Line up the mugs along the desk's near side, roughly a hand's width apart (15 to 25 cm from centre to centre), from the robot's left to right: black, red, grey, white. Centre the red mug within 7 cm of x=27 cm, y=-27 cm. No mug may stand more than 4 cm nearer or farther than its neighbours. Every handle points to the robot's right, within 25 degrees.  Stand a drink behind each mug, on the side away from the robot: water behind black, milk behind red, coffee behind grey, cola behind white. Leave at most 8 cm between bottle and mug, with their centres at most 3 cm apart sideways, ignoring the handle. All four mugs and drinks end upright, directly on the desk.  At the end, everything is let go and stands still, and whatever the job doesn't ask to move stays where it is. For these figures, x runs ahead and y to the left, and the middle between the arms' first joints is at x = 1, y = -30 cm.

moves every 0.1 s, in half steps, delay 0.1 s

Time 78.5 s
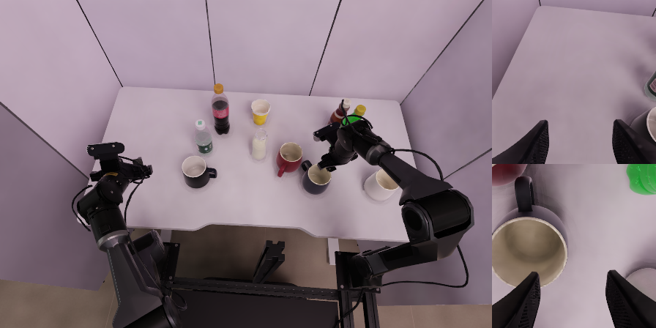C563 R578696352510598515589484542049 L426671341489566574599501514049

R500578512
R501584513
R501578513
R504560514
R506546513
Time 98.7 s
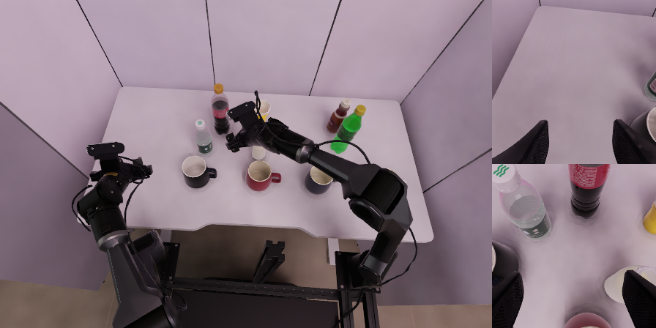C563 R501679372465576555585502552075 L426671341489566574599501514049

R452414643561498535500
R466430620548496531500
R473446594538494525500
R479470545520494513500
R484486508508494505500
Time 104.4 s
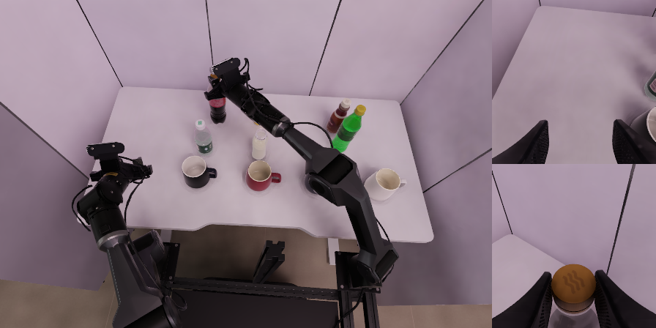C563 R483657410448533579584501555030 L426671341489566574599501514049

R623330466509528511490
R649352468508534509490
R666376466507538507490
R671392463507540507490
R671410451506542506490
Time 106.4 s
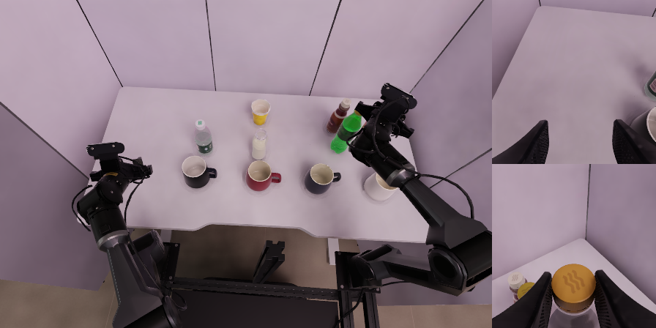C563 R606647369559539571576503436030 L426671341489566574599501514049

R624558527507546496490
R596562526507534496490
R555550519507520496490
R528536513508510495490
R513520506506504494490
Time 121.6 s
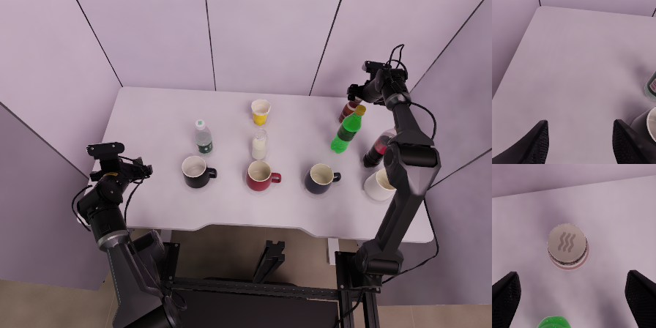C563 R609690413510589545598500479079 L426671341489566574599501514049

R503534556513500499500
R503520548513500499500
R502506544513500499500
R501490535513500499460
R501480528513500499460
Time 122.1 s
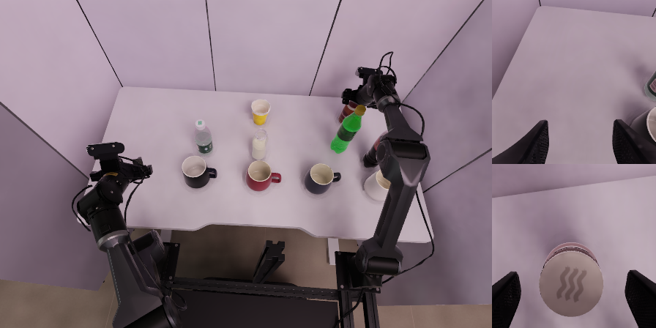C563 R609701419510589545598500479073 L426671341489566574599501514049

R502474525513500499460
R501472523513500499460
R501474523513500499463
R501474523513500499464
R501474523513500499464
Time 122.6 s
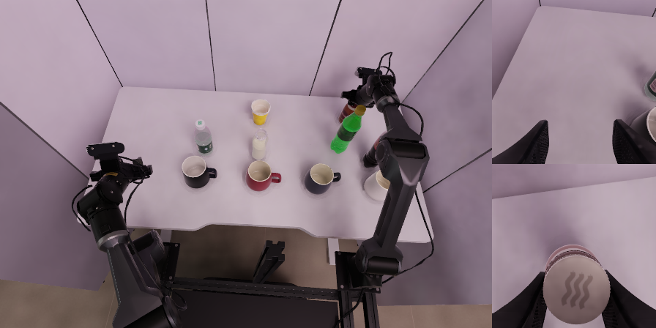C563 R609701419510589545598500479037 L426671341489566574599501514049

R501474523513500499490
R501472523513500499490
R501474521513500499490
R502476518511500498490
R503476515509500499490
R501476513509500499490
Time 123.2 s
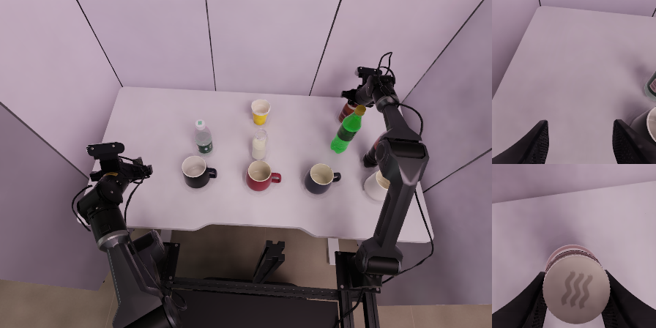C563 R609701420510588546598500479036 L426671341489566574599501514049

R501476513509500499490
R500476512509500499490
R501476513509500499490
R501476513509500499490
R501476513509500499490
R501476513509500499490
R500476512509500499490
R500478512508500497490
R501480509506500498490
R501480509
R500480507
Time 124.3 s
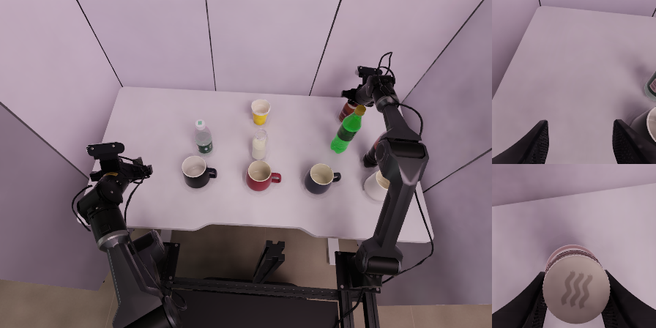C563 R610701421510587547598500479036 L426671341489566574599501514049

R500480507
R499480506
R499480506
R499480506
R499480506
R500482504
R499484503
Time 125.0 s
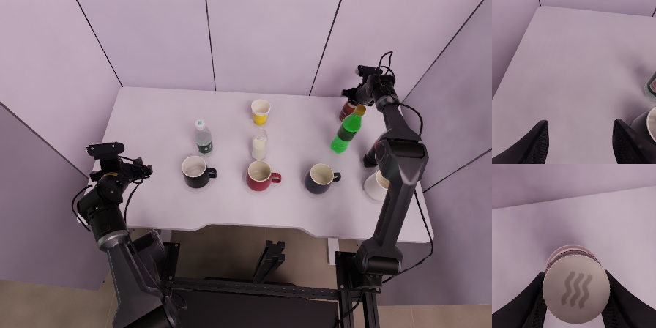C563 R610701421510587548598500479036 L426671341489566574599501514049

R499484503
R499484503
R499486503
R499484503
R499486503
R499486503
R499486503
R499486503
R499486503
R500464512511498498490
R501442521518498498490
R502408525522498498490
R502380525524500496490
R491378508518500498490
R478390488509500499490
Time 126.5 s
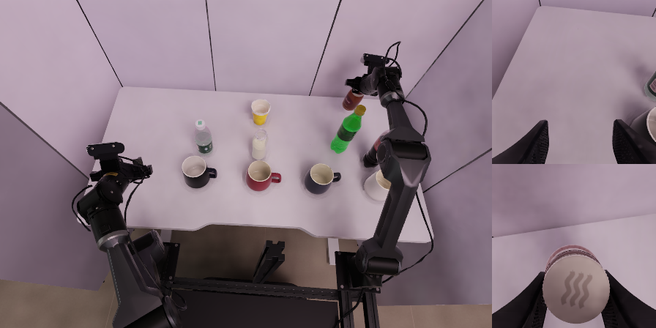C563 R610687426512581558598501479036 L426671341489566574599501514049

R439408465
R406418451497498502490
R380430440
R366442432496500505490
R377476420496506505490
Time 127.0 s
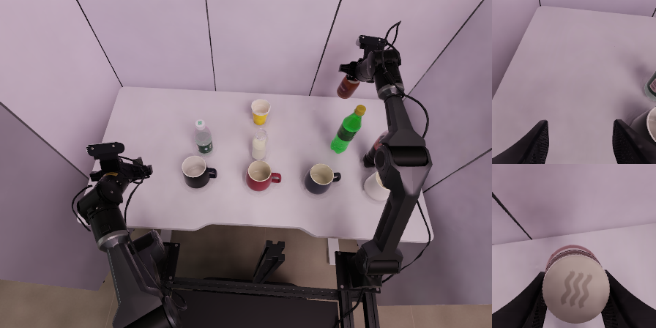C563 R594666419511579560598502480036 L426671341489566574599501514049

R392504410494512506490
R425542399492518505490
R445564393493522504490
R469582389493524504490
R478592388494526502490
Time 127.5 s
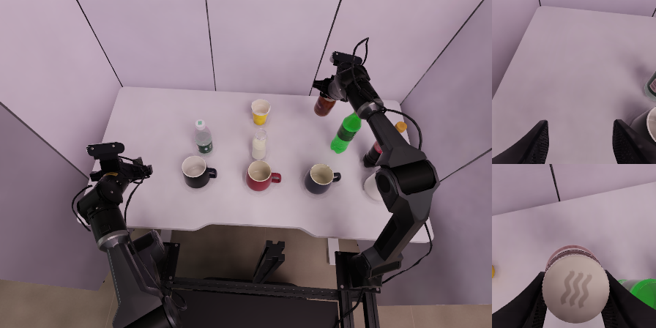C563 R574669398513582556596505472036 L426671341489566574599501514049

R486604402494526502490
R490612411494524502490
R496602443496516500490
R502590466496510498490
R503568486496504498490
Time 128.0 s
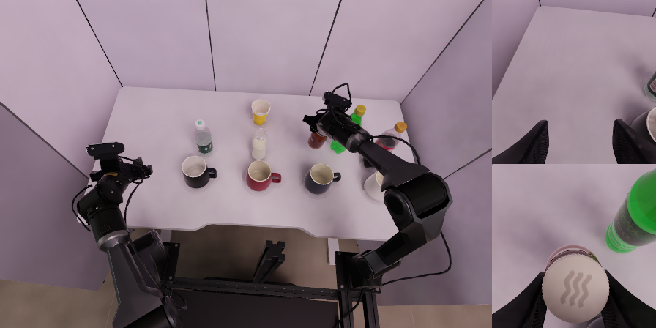C563 R571687380520584551590505457036 L426671341489566574599501514049

R505558492495502496490
R507556488492502495490
R511554483488502493490
R513554480486502493490
R514552477486502493490
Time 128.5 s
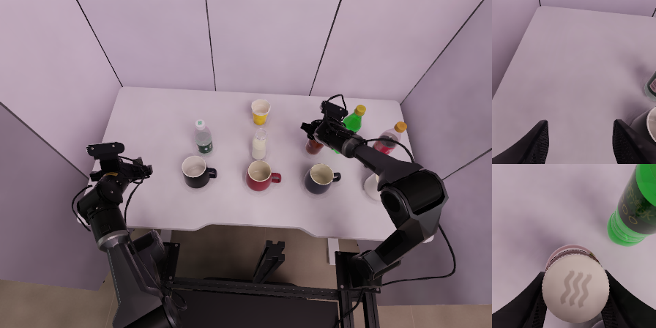C563 R570695379520584550589506455036 L426671341489566574599501514049

R513542480488502493490
R511532483490502495490
R510526489491500494490
R510522489493500493490
R510522489494500494490
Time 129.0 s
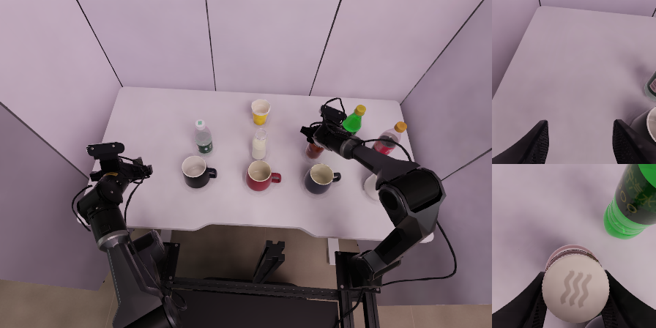C563 R571698377521585548589504454036 L426671341489566574599501514049

R510522489492500495490
R510522489492500495490
R510522489491500494490
R510522489492502495490
R510522489492502495490
R511520488492502495490
R511520488491500494490
R510522489491500494490
R510522489492502495540
R510520489492502495540
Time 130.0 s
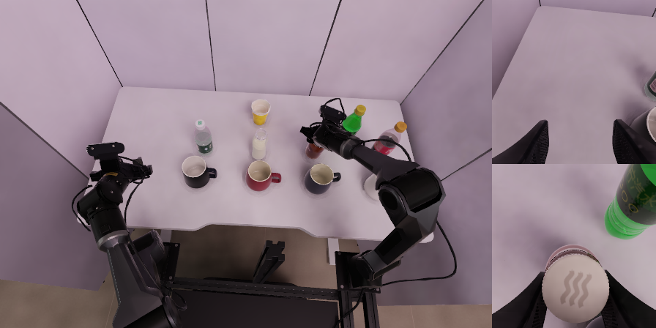C563 R571698377520585548589504455039 L426671341489566574599501514049

R511522488492502495538
R511522488491502494518
R512524485491502494500
R512524485491502494500
R514526484491502494500
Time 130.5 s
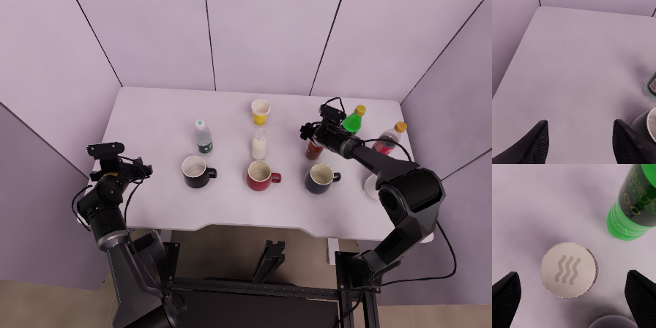C563 R570698378520585549589505455079 L426671341489566574599501514049

R514526484490502492500
R507504474490502492500
R502482463490502492500
R506458446489494498500
R510444431487488501500
R538450411488476508500
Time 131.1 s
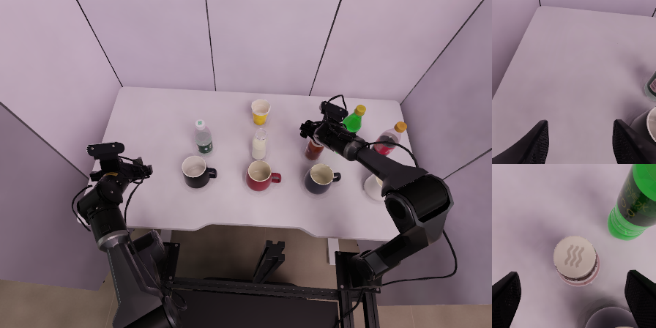C563 R568689375517584552590508458079 L426671341489566574599501514049

R567466394487470509500
R598486386488472508500
R605494387494474506500
R606502388503480501500
R605504389508484497500
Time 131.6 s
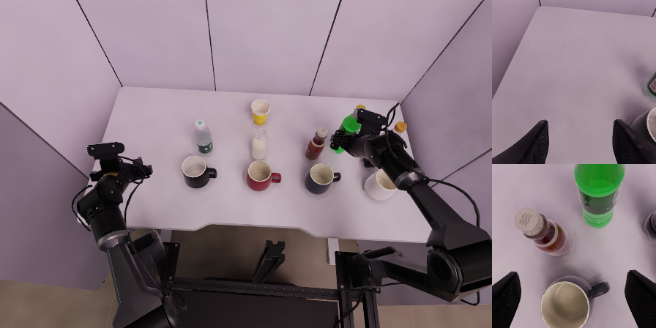C563 R584675356502583556595516473079 L426671341489566574599501514049

R601508394512492490500
R596508397515496483500
R584512405516504477500
R574514412515510476500
R551520431509510480500
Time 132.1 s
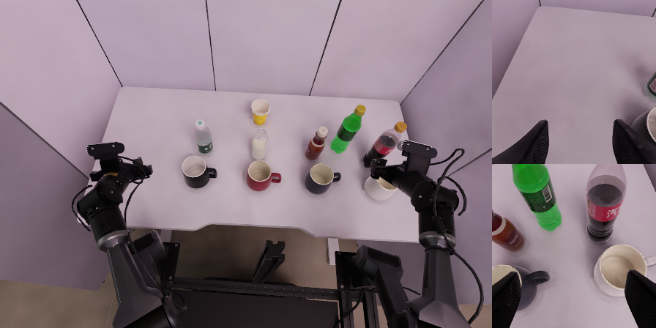C563 R607670336512571570597508476079 L426671341489566574599501514049

R533524448505508485500
R511528474497502495500
R501528490492498503500
R493530500491496508500
R490530499490498511500
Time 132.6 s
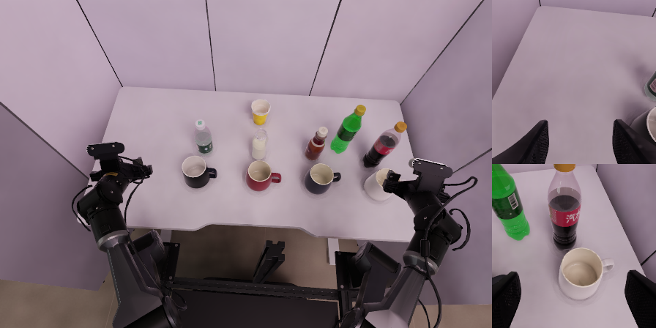C563 R614667328525562574596496471079 L426671341489566574599501514049

R490530499490498511500
R492530498490498511500
R494530499490498511500
R494530499489498509500
R492530498490498511500
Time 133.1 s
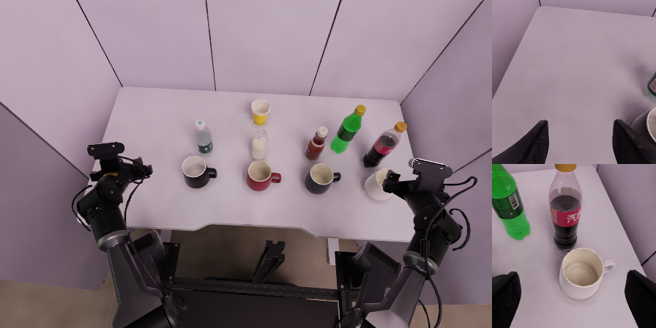C563 R614667328525562574596496471079 L426671341489566574599501514049

R492530498490498511500
R492530498490498511500
R492530498490498511500
R492530498490498511500
R492530498490498511500
R492530498490498511500
R492530498490498511500
R493528500492498510500
R494522499494500506500
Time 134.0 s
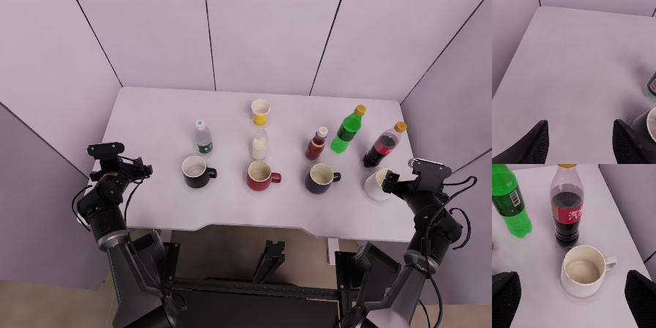C563 R613669328523564573596498471079 L426671341489566574599501514049

R497514499
R499510498
R500508500
R500508500
R502506499
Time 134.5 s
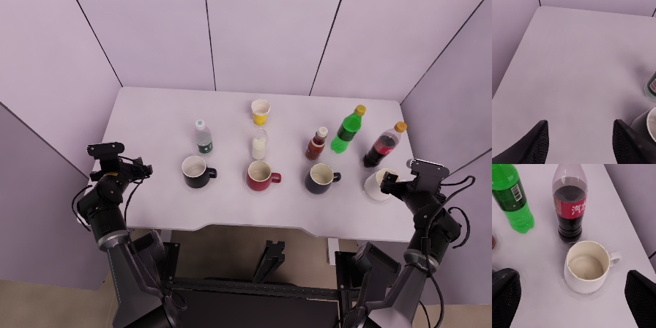C563 R613670328522565573596499472079 L426671341489566574599501514049

R502506499
R502506499
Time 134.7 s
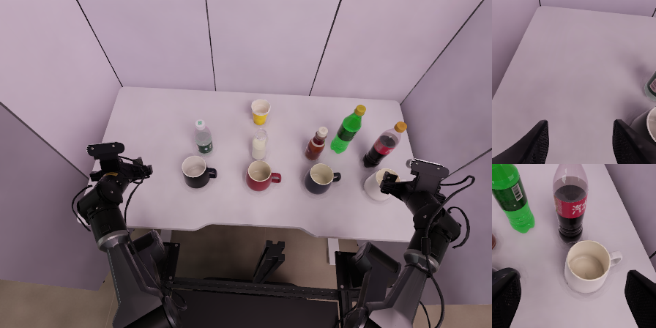C563 R612670328522565573596499472079 L426671341489566574599501514049

done
